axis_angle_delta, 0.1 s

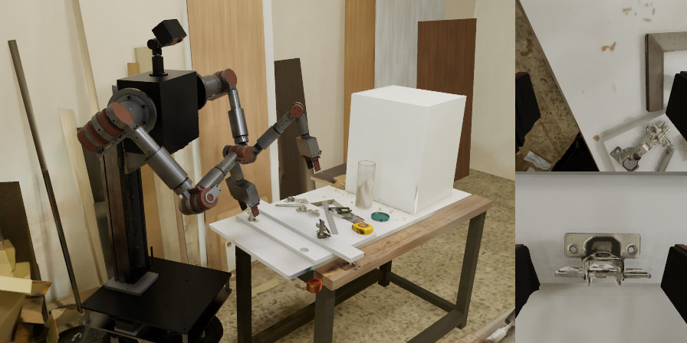R 301 57 66, 18 29 -94, 85 -53 0, 72. L 470 449 141, 30 1 -95, 60 -78 19, 72. Camera 941 -1617 887, -32 88 -34, 94 34 0

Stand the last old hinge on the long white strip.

right position: 0.1 0.0 -0.3; rotation: -0.04 -0.13 -0.99 0.7; gripper: 6.6
left rotation: 0.70 -0.25 -0.67 0.1
